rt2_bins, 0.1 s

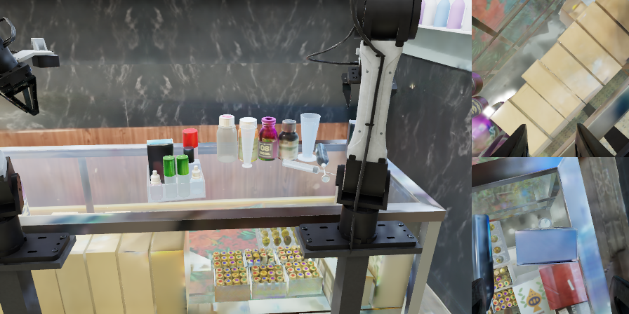R 371 -450 161, 35 -10 -93, -24 -97 1, 80. L 225 326 203, 26 -26 -93, -72 -69 -1, 33. Camera -561 -50 409, 92 -6 -39, -7 -100 0

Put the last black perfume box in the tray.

0 130 127 124 127 128 128 44 128 128 128 128 128 128 172
